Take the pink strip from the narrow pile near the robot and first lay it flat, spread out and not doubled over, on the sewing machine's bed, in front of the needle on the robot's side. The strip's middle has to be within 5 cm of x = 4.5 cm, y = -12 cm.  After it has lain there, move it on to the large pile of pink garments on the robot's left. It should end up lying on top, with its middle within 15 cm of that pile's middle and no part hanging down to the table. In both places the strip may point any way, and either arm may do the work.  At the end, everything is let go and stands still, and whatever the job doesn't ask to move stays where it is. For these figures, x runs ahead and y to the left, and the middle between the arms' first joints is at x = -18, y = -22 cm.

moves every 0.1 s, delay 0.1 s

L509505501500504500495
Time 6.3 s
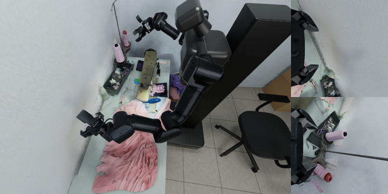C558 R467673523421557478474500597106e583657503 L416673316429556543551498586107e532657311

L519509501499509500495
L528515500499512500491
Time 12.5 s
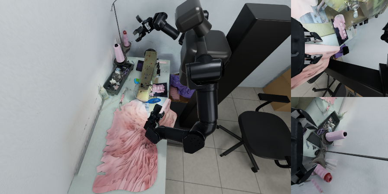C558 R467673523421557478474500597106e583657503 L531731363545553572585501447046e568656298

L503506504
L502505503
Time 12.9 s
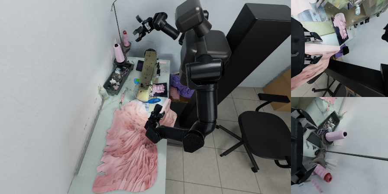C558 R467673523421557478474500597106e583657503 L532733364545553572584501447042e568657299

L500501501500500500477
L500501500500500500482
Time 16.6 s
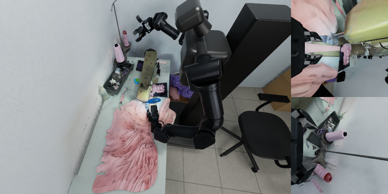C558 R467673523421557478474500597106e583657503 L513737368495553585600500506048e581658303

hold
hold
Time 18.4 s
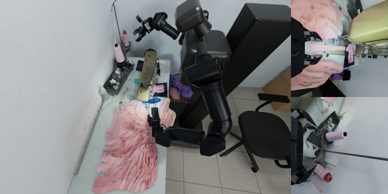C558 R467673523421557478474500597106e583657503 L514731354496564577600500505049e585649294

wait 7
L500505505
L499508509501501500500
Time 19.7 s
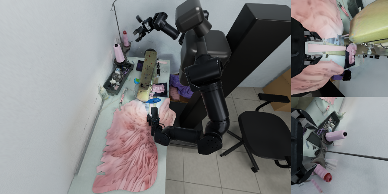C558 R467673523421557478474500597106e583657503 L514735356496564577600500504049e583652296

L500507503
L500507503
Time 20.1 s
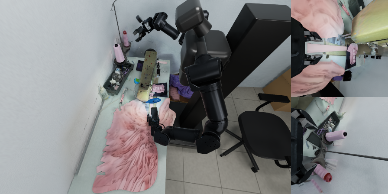C558 R467673523421557478474500597106e583657503 L514737357496564577600500504049e582653297

L500501502500501499464
L501501500500500499474
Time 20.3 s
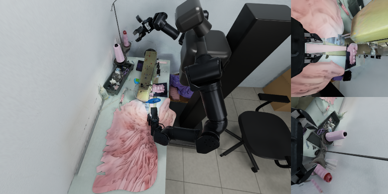C558 R467673523421557478474500597106e583657503 L513737358497564577600501504036e582654298

L502502499499500499482
L502502499500500499482
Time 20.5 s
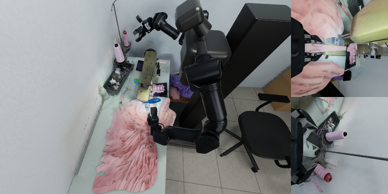C558 R467673523421557478474500597106e583657503 L513737358497564577600500504032e582654298

L502502499500500500482
L502502499
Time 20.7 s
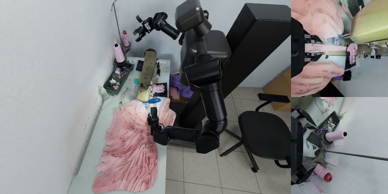C558 R467673523421557478474500597106e583657503 L513737358497564577600500504032e582654298

L502502500
L502502500
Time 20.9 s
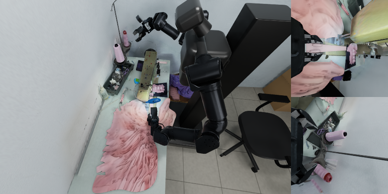C558 R467673523421557478474500597106e583657503 L513737358497563577600501504032e582654298

L502502500
L502502500
L502502500
L502502500
L502502500
L502502500
L502502500
L502502500
L502502500
L502502500
L502493492499502499490
L502485485498504499490
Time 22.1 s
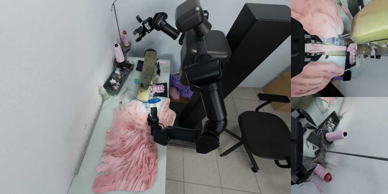C558 R467673523421557478474500597106e583657503 L514737357498564577600500503032e582653297

L494478479496506501490
L490477477495507501490
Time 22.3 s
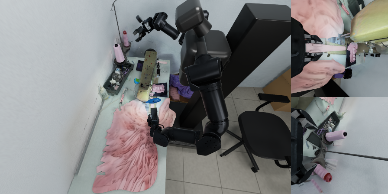C558 R467673523421557478474500597106e583657503 L514734353501565576600499500032e581651294

L484479477494508502490
L481482477493509502490
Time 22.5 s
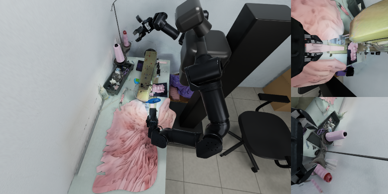C558 R467673523421557478474500597106e583657503 L512730349504569573600499495032e579648291

L478483478492509502490
L476483477492508502490
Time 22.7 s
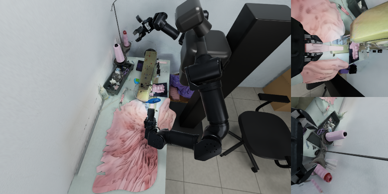C558 R467673523421557478474500597106e583657503 L509727344509572568599499488032e576646288

L476485477493507503490
L475488476493506503490
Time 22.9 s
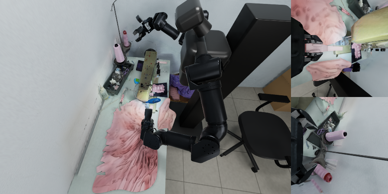C558 R467673523421557478474500597106e583657503 L505724339512576564599499483032e572644286

L476491474492505503490
L475493475492504503490
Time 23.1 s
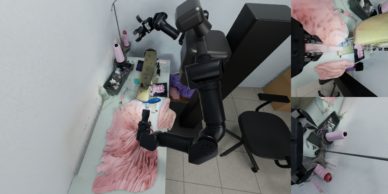C558 R467673523421557478474500597106e583657503 L500722334513580559598500479032e568642284

L476496475492504502490
L476497475492503502490
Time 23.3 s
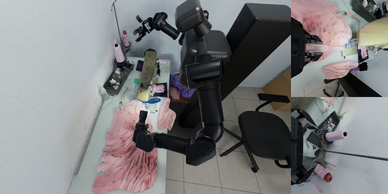C558 R467673523421557478474500597106e583657503 L496721328513583554597500477032e565641284

L475498475492502503490
L476499475492502503490
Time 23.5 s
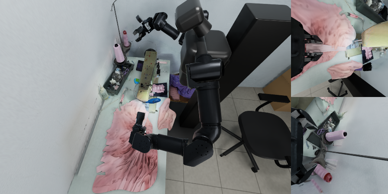C558 R467673523421557478474500597106e583657503 L491721323513587548597500475032e561641283

L476500476492502503490
L476500476493502503490
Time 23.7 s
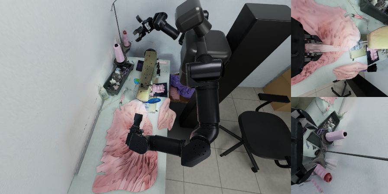C558 R467673523421557478474500597106e583657503 L487722317512590542597500474032e558640283

L476500475493502503490
L477500475493502502490
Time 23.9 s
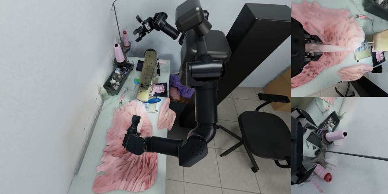C558 R467673523421557478474500597106e583657503 L482722312511592537596500473032e555640283

L485499486496501502490
L488501489498501502490
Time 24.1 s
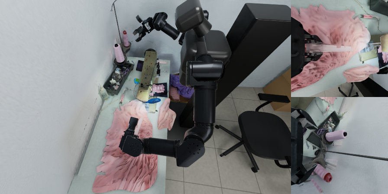C558 R467673523421557478474500597106e583657503 L478722307510594533596500472032e552640284

L491504487498501501490
L490503486
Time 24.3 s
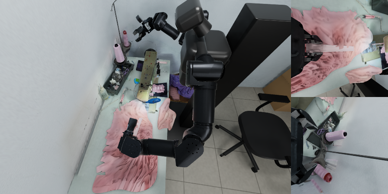C558 R467673523421557478474500597106e583657503 L477723305509595531596500471032e550640284

L493502491499500500490
L495503493
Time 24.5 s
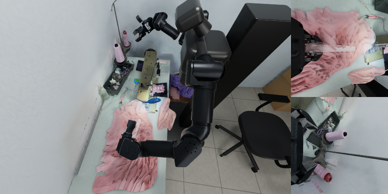C558 R467673523421557478474500597106e583657503 L475723302509595530596500472032e548640285

L496503495
L497503495
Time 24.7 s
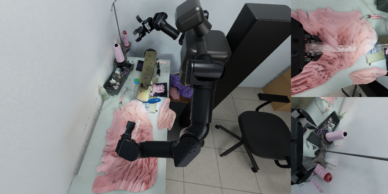C558 R467673523421557478474500597106e583657503 L474724300509595529596500472032e547641285

L497503496
L498503496
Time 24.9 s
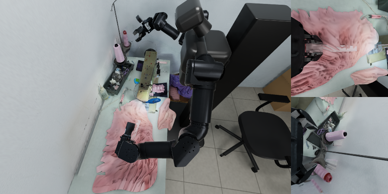C558 R467673523421557478474500597106e583657503 L474725299509595529596499472032e546641286

L497503496
L497502498
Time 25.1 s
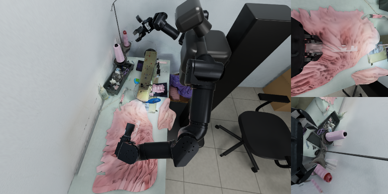C558 R467673523421557478474500597106e583657503 L474725297509595529596499472032e545641286

L498501501
hold
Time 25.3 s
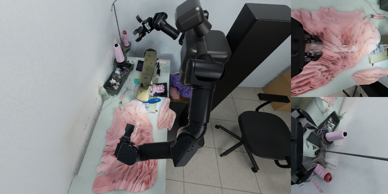C558 R467673523421557478474500597106e583657503 L473726297509595529596499472032e544641287

hold
hold
hold
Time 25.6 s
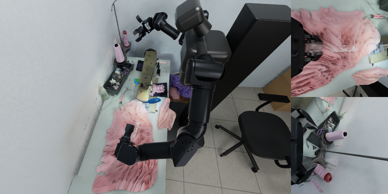C558 R467673523421557478474500597106e583657503 L473726297509595530596500472032e544641287

L500500501500501500528
L500500500500501500528
